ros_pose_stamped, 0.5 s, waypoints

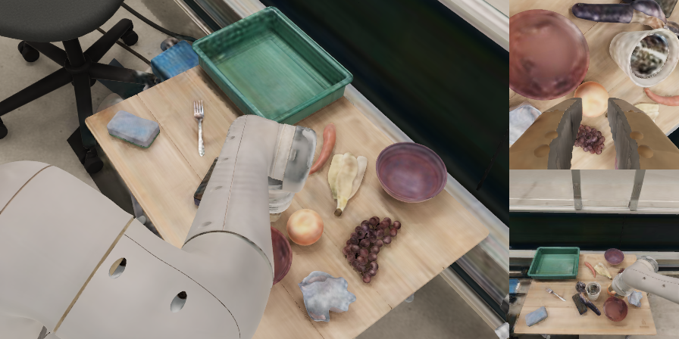R 442 -128 183, 20 20 -96, 65 71 28, 44. Camera 83 -506 1046, 37 43 -82, 76 -65 1
pose: {position: {x: 0.4421, y: -0.1281, z: 0.1825}, orientation: {x: 0.360, y: 0.922, z: 0.131, w: 0.056}}
gripper: {position: 0.0436}

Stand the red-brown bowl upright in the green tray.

pose: {position: {x: 0.3615, y: -0.1906, z: 0.1213}, orientation: {x: 0.361, y: 0.918, z: 0.151, w: 0.060}}
gripper: {position: 0.0501}
